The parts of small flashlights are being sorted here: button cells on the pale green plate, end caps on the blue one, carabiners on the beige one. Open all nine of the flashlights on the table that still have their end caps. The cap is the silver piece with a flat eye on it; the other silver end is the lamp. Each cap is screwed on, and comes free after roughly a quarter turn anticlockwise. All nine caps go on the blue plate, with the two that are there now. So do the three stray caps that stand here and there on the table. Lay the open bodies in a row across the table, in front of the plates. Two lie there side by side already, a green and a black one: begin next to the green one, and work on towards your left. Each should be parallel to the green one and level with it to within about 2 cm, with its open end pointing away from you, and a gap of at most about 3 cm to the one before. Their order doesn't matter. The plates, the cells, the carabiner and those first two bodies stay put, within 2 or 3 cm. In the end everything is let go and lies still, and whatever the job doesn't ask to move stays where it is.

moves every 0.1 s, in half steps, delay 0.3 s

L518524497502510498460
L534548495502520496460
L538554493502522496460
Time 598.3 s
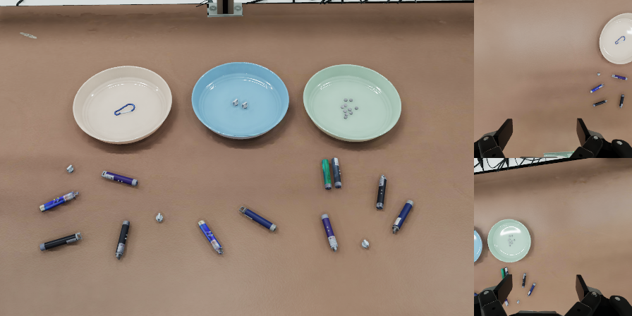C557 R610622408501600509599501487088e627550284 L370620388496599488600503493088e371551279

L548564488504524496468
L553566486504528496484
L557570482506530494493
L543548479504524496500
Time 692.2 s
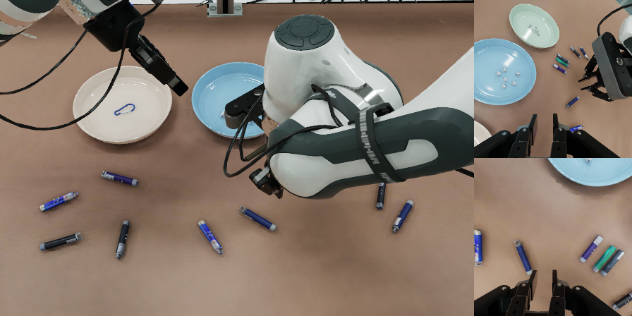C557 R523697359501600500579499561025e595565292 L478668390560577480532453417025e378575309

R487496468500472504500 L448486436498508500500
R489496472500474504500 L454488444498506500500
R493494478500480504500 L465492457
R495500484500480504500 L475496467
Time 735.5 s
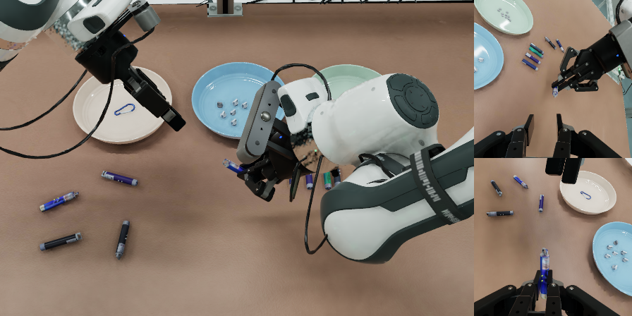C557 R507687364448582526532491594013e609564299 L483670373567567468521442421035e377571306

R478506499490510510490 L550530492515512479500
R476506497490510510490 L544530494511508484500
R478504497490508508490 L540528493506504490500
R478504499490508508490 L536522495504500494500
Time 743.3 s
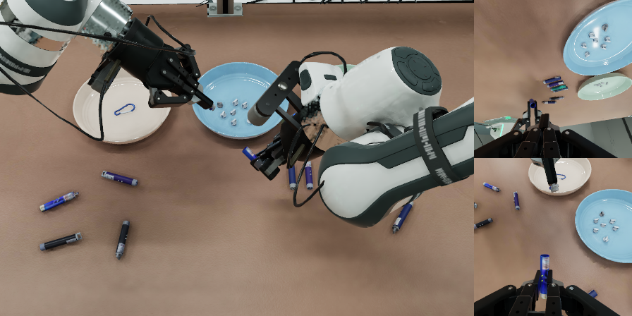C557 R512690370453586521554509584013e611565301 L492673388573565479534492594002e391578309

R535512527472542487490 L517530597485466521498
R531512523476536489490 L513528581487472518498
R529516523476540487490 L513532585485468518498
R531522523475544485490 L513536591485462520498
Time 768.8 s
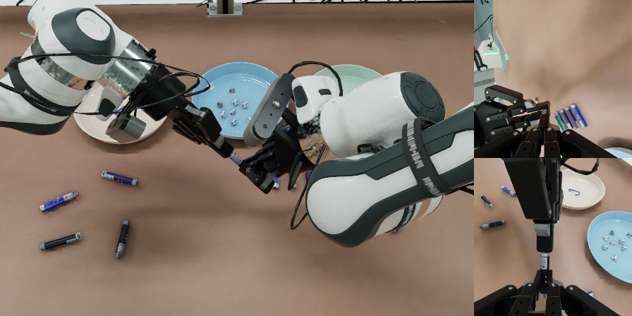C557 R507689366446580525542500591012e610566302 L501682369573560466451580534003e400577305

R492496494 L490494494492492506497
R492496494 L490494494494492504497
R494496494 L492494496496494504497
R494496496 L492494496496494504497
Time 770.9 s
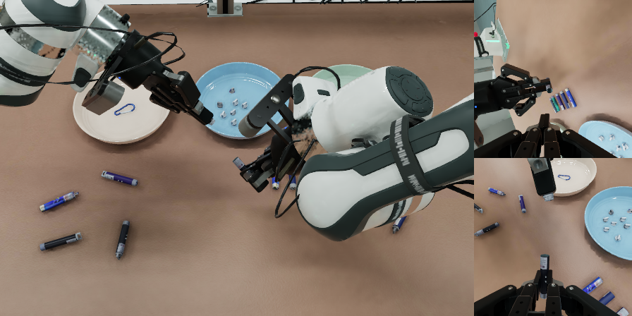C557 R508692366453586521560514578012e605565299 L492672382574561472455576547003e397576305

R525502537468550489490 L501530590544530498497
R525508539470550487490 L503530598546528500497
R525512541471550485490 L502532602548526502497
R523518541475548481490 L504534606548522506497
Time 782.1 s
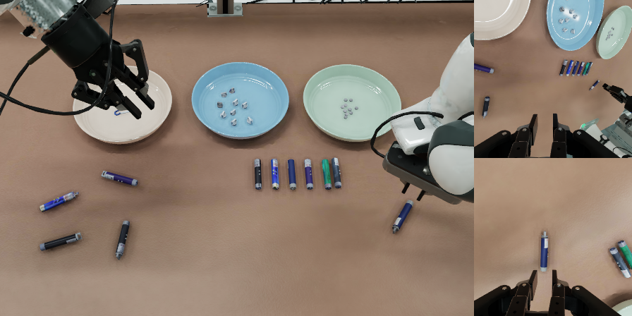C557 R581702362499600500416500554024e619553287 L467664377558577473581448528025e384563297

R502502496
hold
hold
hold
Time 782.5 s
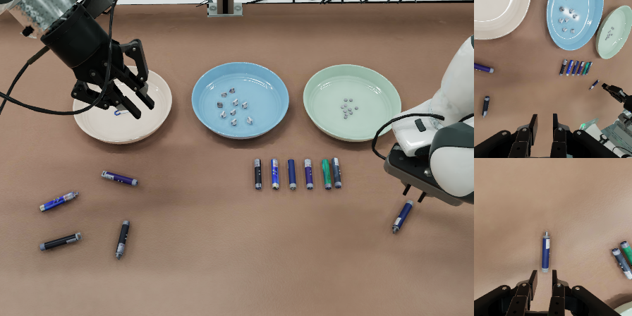C557 R582703362499600499416500554024e619553288 L467664377558577473581448528025e383563297

hold
hold
hold
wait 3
R494514490500500498515
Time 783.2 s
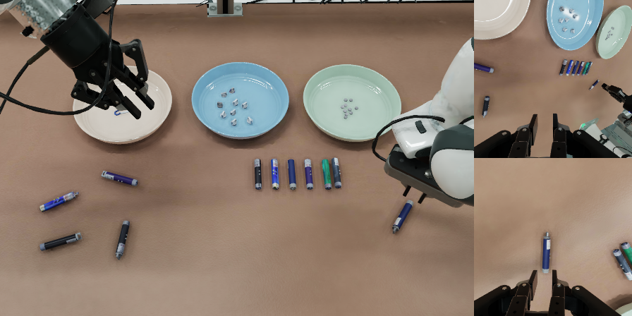C557 R582703362500600499415500553024e619553288 L467664377558577473581448528025e383563296

R489528482500500498515
R487534478500502500513
R485540481
R486538488
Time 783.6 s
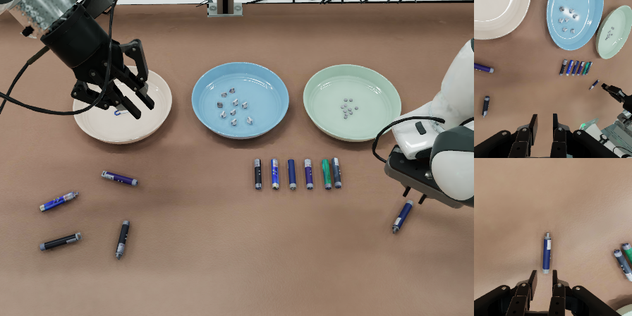C557 R582704361500600500415500552037e619554288 L467664377558577473581448528025e383563296

R488534494
R490526496
R492522498
R494520500
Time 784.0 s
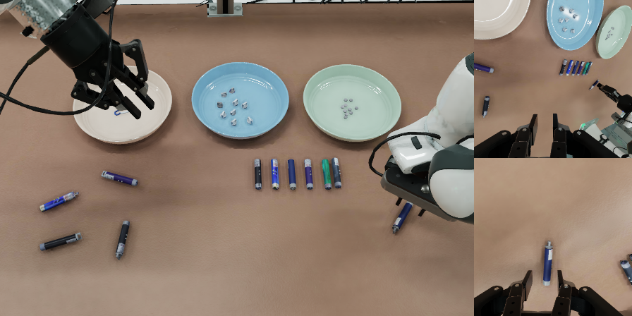C557 R581708358499600500415500552039e618555290 L467664377558577473581448528025e383563296

R494518502
R494520504
R496520504
R496516504
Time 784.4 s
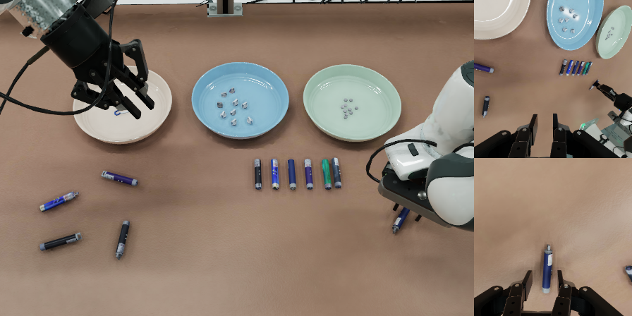C557 R580711358499600499415499552039e618556292 L467664377558577473581448528025e383563296

R496512506
R496508506
R498506508502506498500
R498504508502506498500
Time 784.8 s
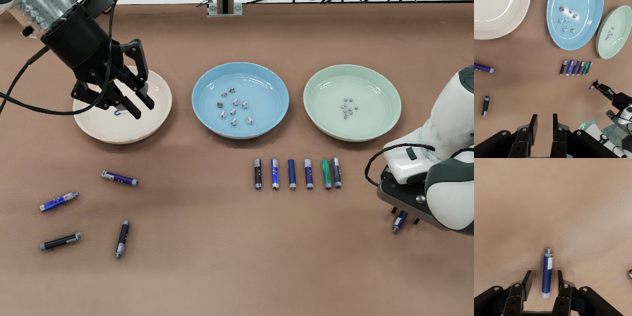C557 R580713357499600499415499552039e617557294 L467664377558577473581448528025e383563296

R498506506
R498506506
R498506506
R498506504
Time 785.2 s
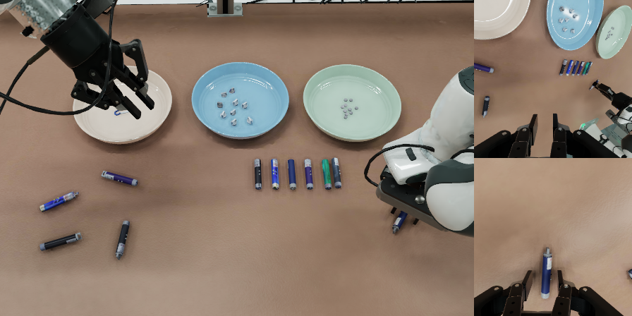C557 R580713357499600500415499552039e617557294 L467664377558577473581448528025e383563296

R498506506
R500506506
R500506506
R500506506
R500506506
R500506506
R498504504
R496504504
R496502506
R498500506
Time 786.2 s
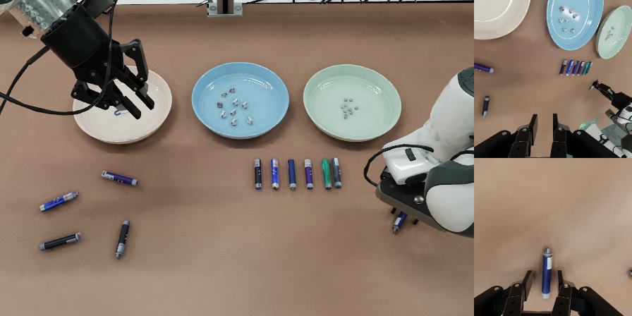C557 R580714357499600500416499553039e617557294 L467664377558577473581448528025e383563296

R500500506
R500500506
R500500504
R500500504
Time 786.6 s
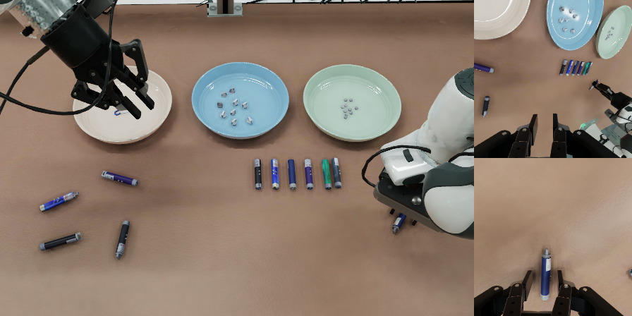C557 R580714358499600500416499554039e616558294 L467664377558577473581448528025e383563296

R500500504
R500500504
R500500504
R498500504
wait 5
R500500500498500498461
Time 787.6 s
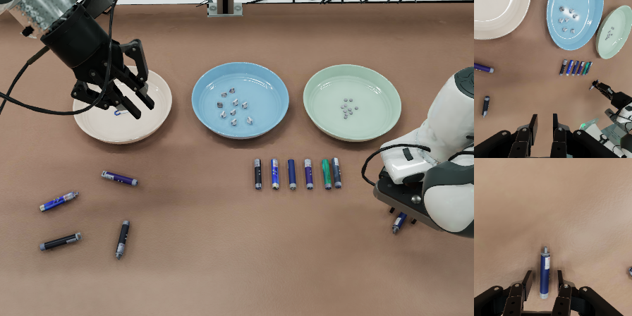C557 R580714358499600500416499554039e616558294 L467664377558577473581448528025e383563296

R500500500498500498461
R502500498498500498463
R502500498498500498478
R504498496498500498488
R504498496498500498488
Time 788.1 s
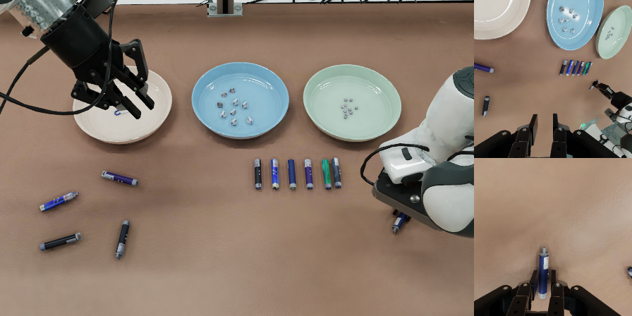C557 R579714358499600501416499554012e616558295 L467664377558577473581448528025e383563296

R504500496498500500488
R504500496
R504500496
R504500496
R504500496
R504498496
R504500496
R504500496
R504500496
R504500496
R504500496
R504498496
R504498496
R502498496
R502498496
R500498496
R500468496 L504500500506508494510
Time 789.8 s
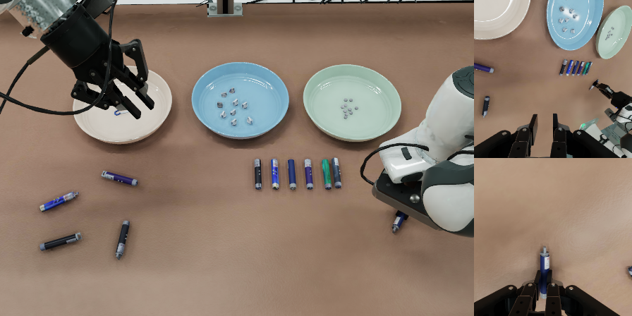C557 R580714358500600500416500554012e616558294 L467664377558577473581448528025e383563296

R500438496 L506502500512516490510
R498428498 L508502500512518490510
R488404500506504510490 L512502500516524487500
R478392499511508520490 L516504499521528483500
R482408493509506520490 L516504499517524485500
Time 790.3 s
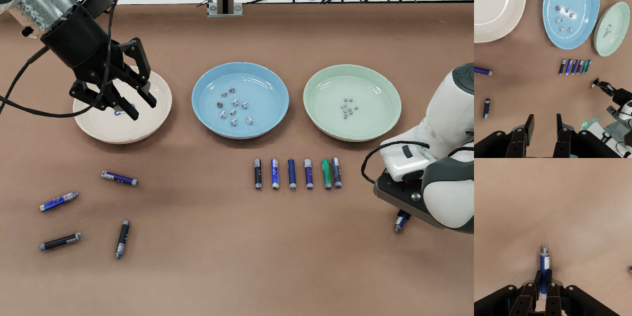C557 R580713358501600499416501555012e617557293 L467664377559576473581446522035e383563297

R468418489511512524490 L518504501517524485500
R450428490513518526490 L518502503519526483500
R444438492513516526490 L518502505519524483500
R432450498513520526490 L520500507519524483500
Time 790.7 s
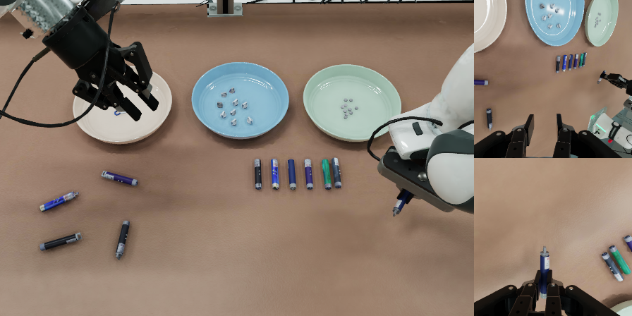C557 R577700360492600502419492559012e620552285 L468665376559576472579439504035e384563297

R424458501511526528490 L522502509521526481500
R436466504511524524490 L520500511519522483500
R430472508509526524490 L522502511521524481500
R426476509507530526490 L524502513525526479500
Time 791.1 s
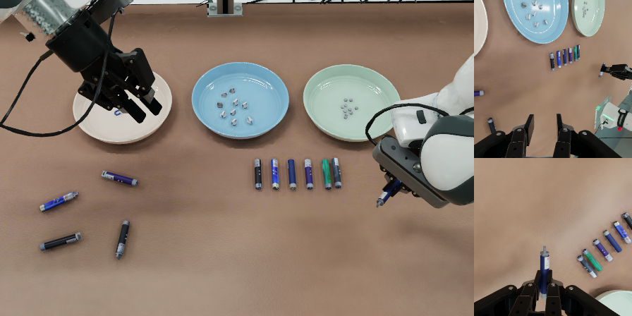C557 R566693360478597507429479567012e620550281 L470665375560574471574434486035e383564297

R440482510505526520490 L524500513521522481500
R431488516503530522490 L526500513521524481500
R421492521499536524490 L526500513525528479500
R435496522499530520490 L523500515519520483500
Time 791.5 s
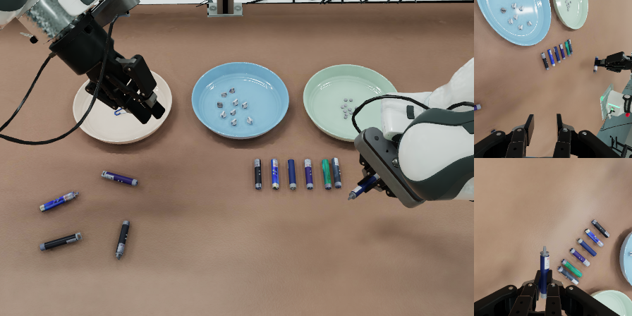C557 R555690359468594512442470576012e618550280 L471666375562573470566432469035e383564298

R429498524497532520490 L523500515521522481500
R423498525493540524490 L526500513525526479500
R413498525489546526490 L530502513529530475500
R407498525487550528490 L532502511531532473500
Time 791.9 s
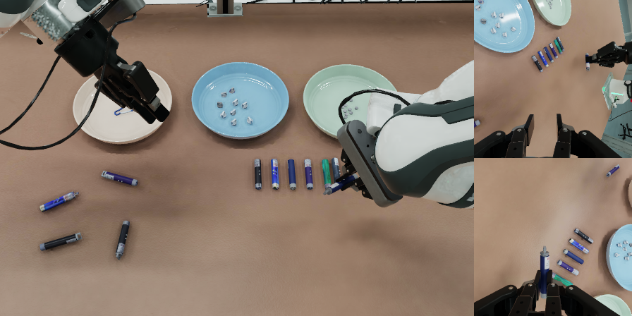C557 R546689359461591515455467583012e616551282 L473666374563572470556431454035e383565299

R409498525485552525490 L532502511531534473500
R411500525483552525490 L534502511531534473500
R415500525481552523490 L534502513533532471500
R417500523481552523490 L534504513533532471500
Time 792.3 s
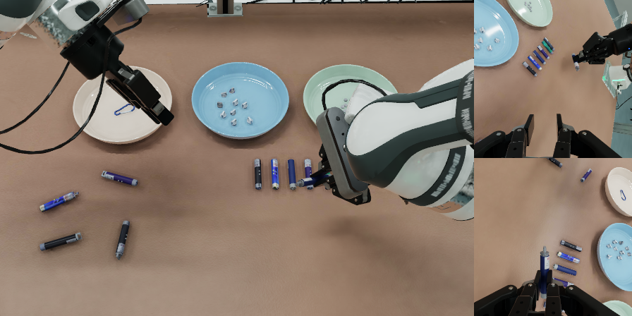C557 R535688361455587518475468592012e614554286 L475667374564570469541434437035e383566300

R417500521479552521490 L536504511533532471500
R417500517479552521490 L536504509533532471500
R421500517477552519490 L538506509533532471500
R425500517477550519490 L538506507533532471500
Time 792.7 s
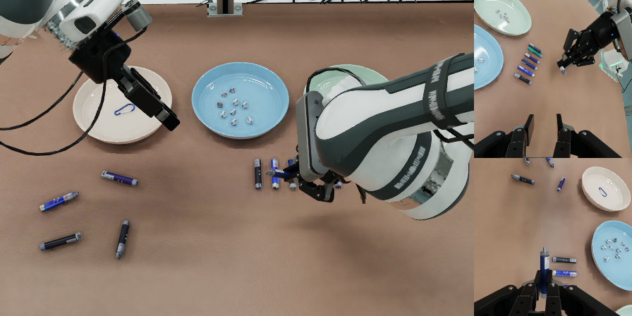C557 R524688363449584520501477597012e611558292 L479668374566568468520443420035e382568302

R433500518479548517490 L540508507535530471500
R439500520479546515490 L540508507535530471500
R459502519488534510490 L544512504535530471500
R477502515494522504490 L544514502533530471500
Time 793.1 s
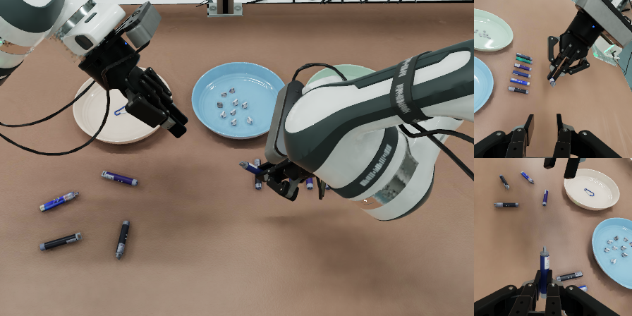C557 R511688363445581521527494596012e607562295 L483671373568565467495459409035e382570305

R490502512500514502490 L548520498529524473500
R496500512500510500490 L552522498525520477500
R498498512502508500490 L542514501517512483500
R496498510502508500490 L540512501508504486500
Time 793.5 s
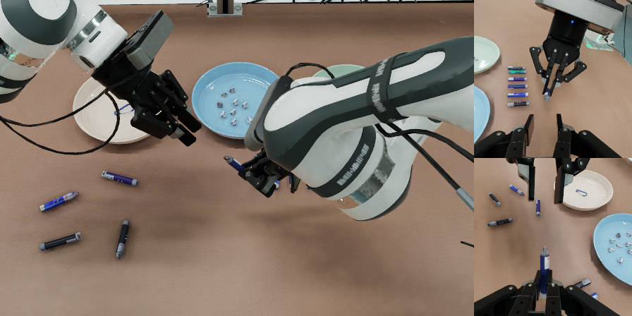C557 R507688364444580522537501593012e604564296 L487674371570563466477475406035e382572307

R496498506502506500490 L536508503504500490500
R496498506502506500490 L536508503502498492500
R496498506502506500490 L536506503502498494500
R496498506502506500490 L534504505502498494500
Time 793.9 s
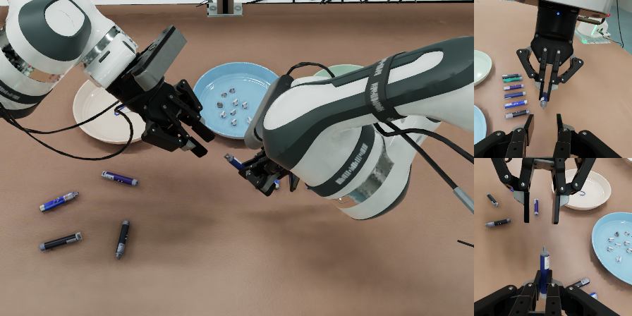C557 R507688365445580522538501592012e603564296 L492678369571562465468484406035e383575309

R496498506502506500490 L532502507502498494500
R496498506502506500490 L530502509500496494500
R496500504 L530504509500496494500
R498500504 L532504507500496494500
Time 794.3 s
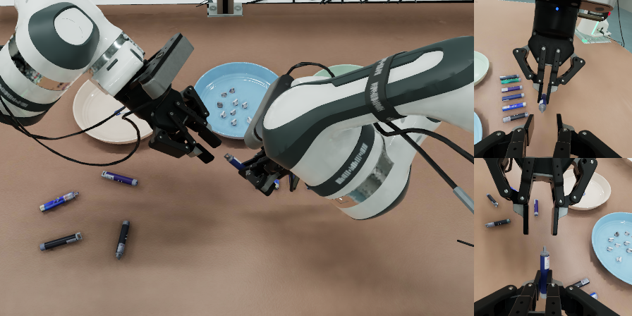C557 R507688365445580523539501592012e603564296 L495680367571562465468484407035e384577310

L530502509500496494500
R502502504 L526496511500496494500
R502502504 L522494513500496494500
L520490513500496494500
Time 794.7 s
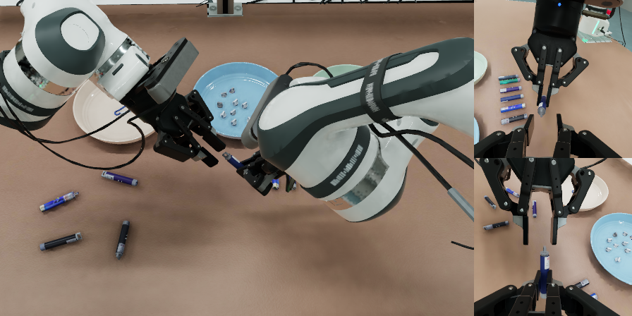C557 R506688365445580524541500591012e602564296 L496682367571562465468484407035e385578310

L518490513500496494500
L518490513500496494500
L518492513500496494500
L518492513500496494500
L518492513500496494500
L518492513500496494500
L516492513500496494500
L514494510
L508496506
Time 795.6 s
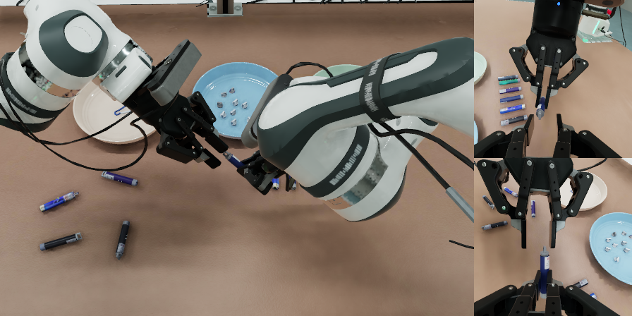C557 R506688366445580524541500591012e602564296 L497682367571561466468485406035e385578311

L504496504
L504494504
L502494504
L502494504
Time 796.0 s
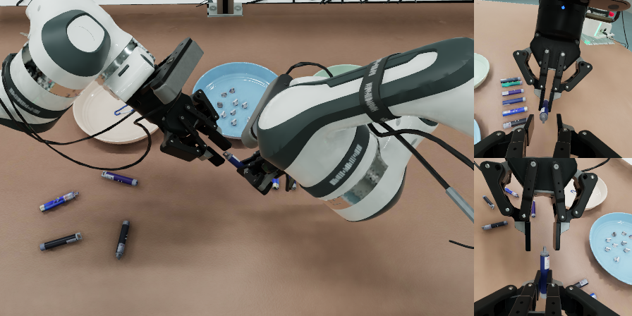C557 R506688365445580524541500591012e602564296 L499682368572561466469485406035e385579311

L502494504
L502494504
L502494504
L502496502
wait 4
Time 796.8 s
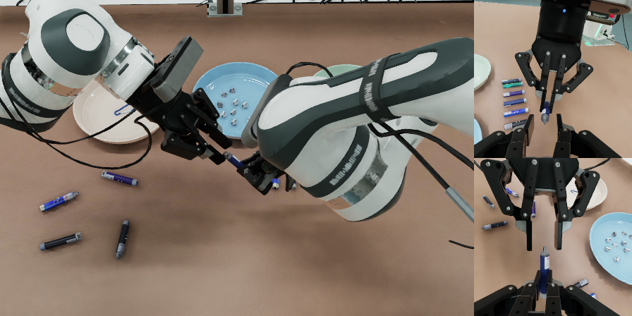C557 R506688365445580524541500591012e602564296 L499681368573560467469485406035e385579311

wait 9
L500500500500500500464
L500500500500500500464
L500500500500500500466
L500500500500500500481
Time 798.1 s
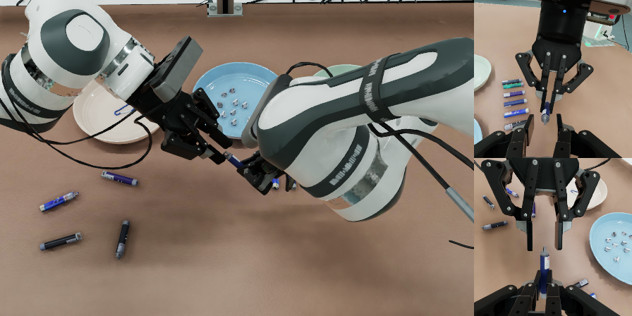C557 R506688365445580524541500591012e602564296 L499681368573560467469485406034e385579312

hold
hold
hold
hold
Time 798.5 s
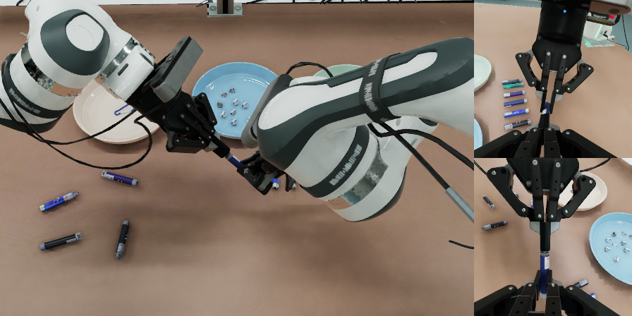C557 R506688366445580525541500591012e602564296 L499681368573559467469485406003e385579312

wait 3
L498500500469474515497
L498500500437448530497
L498498500410428543497
L496498498398420548497
L496496498394416552497
R498496498 L494494500394414552497
R498496498 L492492500394414554497
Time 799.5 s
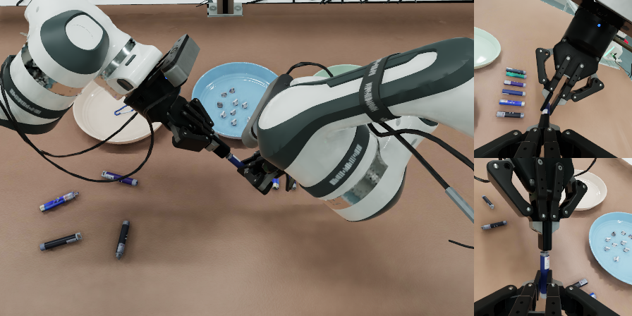C557 R506689366445580525541500591012e602564296 L499681368574558467496454411002e385579312

R496494498 L492492500394414554497
R496494498 L492492500392414554497
R498494498 L492490500392414552497
R498494498 L492490500392416552497
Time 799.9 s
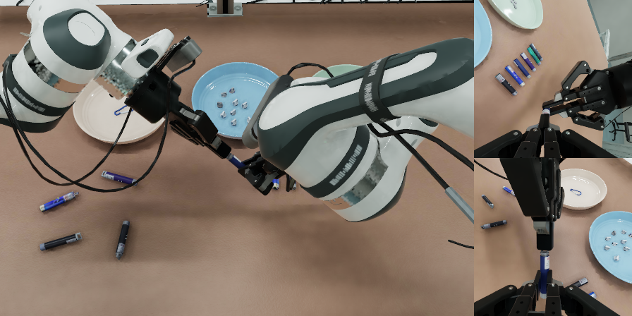C557 R507689366445580525541500591012e602564296 L499682368575558467543420458002e389579311

R496494498 L492492498394416552497
R496494498 L492492498427442539497
R498494498 L492492498459466525497
R498494498 L492492498482484513497
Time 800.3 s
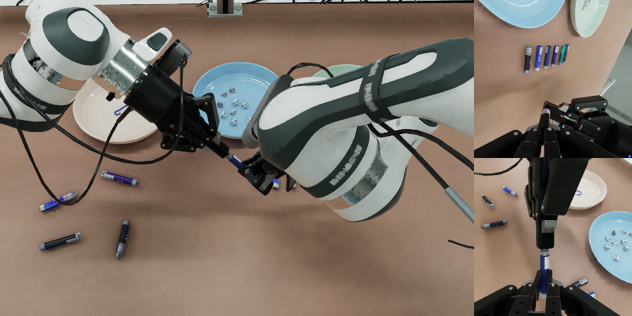C557 R507689366445580525541500591012e602564296 L499682369574558467566431528002e391579309

R496494498 L492492498490492510497
R496494498 L492492498494496508497
R496494498 L492492498496498506497
R496494498 L492492498496498506497
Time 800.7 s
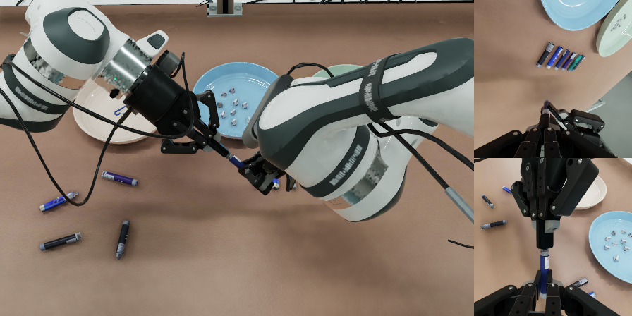C557 R507689366446580525542500591012e602564296 L499681369574558467565448555003e392578309

R496494498 L492492498498498506497
R498496498 L494492498498498506497
R498496498 L494492498498498506497
R498496498 L494492498498498506497
R498496498 L494492498498498506497
R498496498 L494492498498498506497
R498496498 L494492498498498506497
R498496498 L494492498
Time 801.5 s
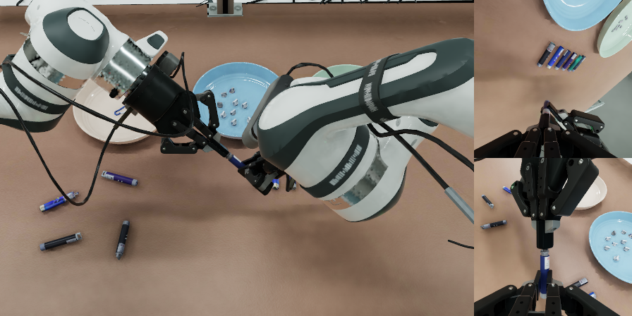C557 R507689366445580525541500591012e602564296 L499681369574558467565449556003e393578309

L496494498
L496496498
R502500496 L498496496
R502500496 L498498496
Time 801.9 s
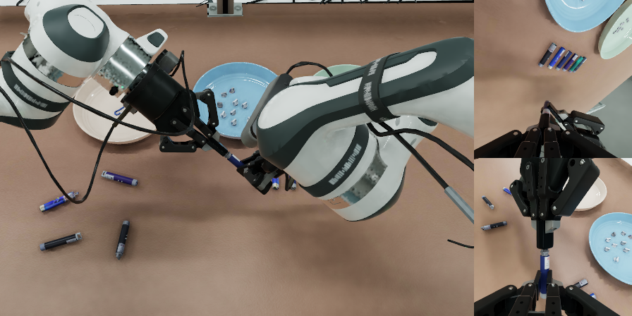C557 R506688366445580525541500591012e602564296 L499681369573560467566450557003e393578308

R502500496 L498498496
R502500496 L498498496
R502500496 L498498496
R502500496 L498498496
R502500496 L498498496
R502500496 L498498496
R506502496 L494494500
R508504496 L490490502
R512508494 L482484507
R518512495 L476478511
R524518493 L467472517
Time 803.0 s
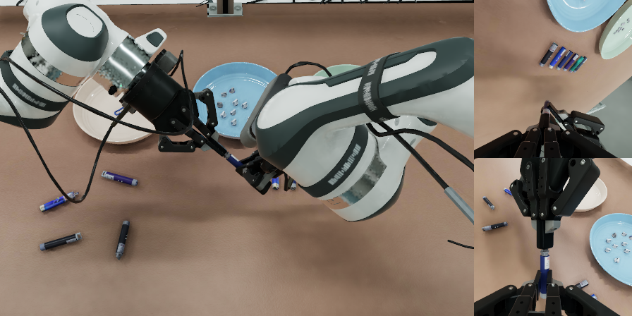C557 R506688365445580525541500591012e602564296 L498681368573560467566451557003e393577307

R528520497 L463470515
R524520507494512500490 L461470523506504498497
R515518517486522502490 L461474533514508498497
R509518524478534503490 L474486547528514497497
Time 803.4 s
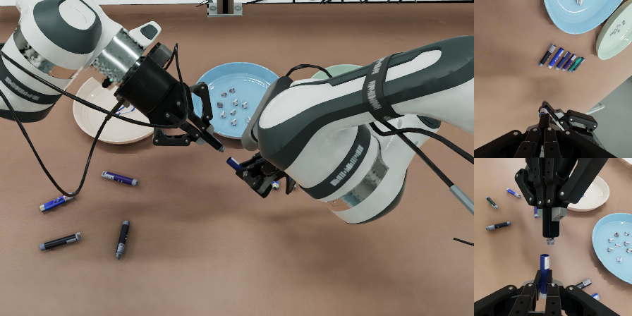C557 R506688364444580524541501591012e603564297 L496678370573560468566451557003e392576307

R503514526472540503490 L488498560538522495497
R495504530470542503490 L503512572546526498497
R495496532470542503490 L515520585552528498497
R495494532470542501490 L525530593554528498497
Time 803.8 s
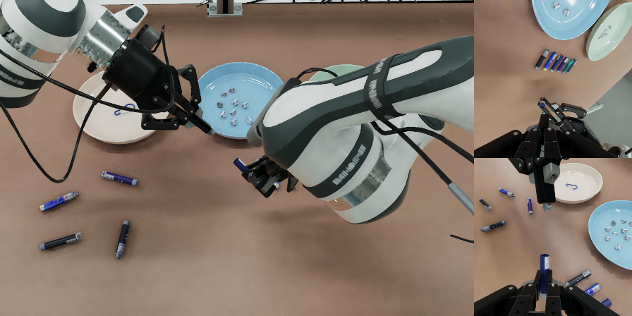C557 R508690364446581524550508586012e602564296 L492673375574561471566446552003e391574306

R499498534470542499490 L531538595554530498497
R501502536470542495490 L535542597552530500497
R503506538470542493490 L535544599552530502497
R501510538472542489490 L532544601554530502497
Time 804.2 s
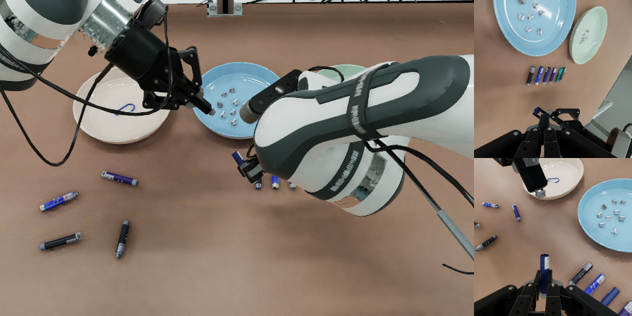C557 R507690367450584522567522570012e596564291 L492671384572566478569434530003e392576307

R499514540472542487490 L532542601554532504497
R499524542475542481490 L531544601554532504497
R496534546475542477490 L531544601552532506497
R496544548477540473490 L530548603552532506497
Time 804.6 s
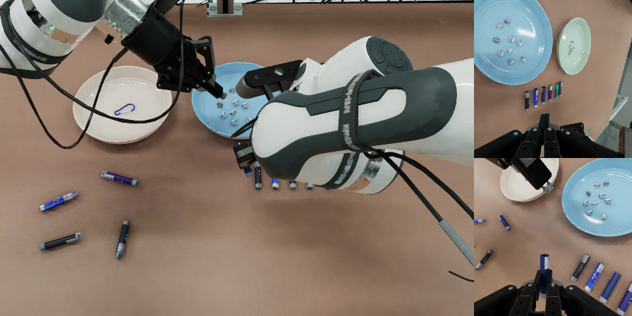C557 R506689370456588518581531549012e592564287 L497674395570570485571430504003e395582310

R496550548479538469490 L530554603552532508497
R498554546481534463490 L529560601552532508497
R500556544481532459490 L527566599552532508497
R503554542483528457490 L523576593552532510497
